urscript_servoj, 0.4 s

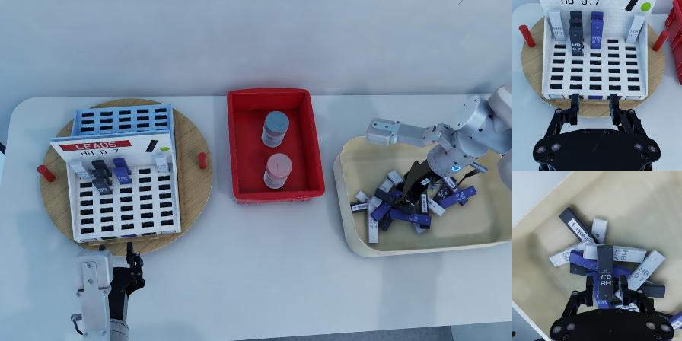R joints 94 15 -124 -38 53 42 70, 553 -174 77, -9 14 -99, 87 -47 -15, 30. L joints -106 94 133 -132 -90 2 41, 427 356 153, 85 8 -51, 10 -100 0, 35. Camera 300 203 868, 35 -10 -93, -3 -99 10
servoj([1.6457, 0.2622, -2.1685, -0.6546, 0.9200, 0.7271, 1.2164]) # right
rq_move(145) # right
servoj([-1.8500, 1.6374, 2.3205, -2.3003, -1.5756, 0.0359, 0.7206]) # left
rq_move(126) # left

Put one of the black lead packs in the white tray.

servoj([1.6222, 0.2549, -2.1683, -0.6488, 0.9229, 0.7265, 1.1955]) # right
rq_move(148) # right
rq_move(123) # left
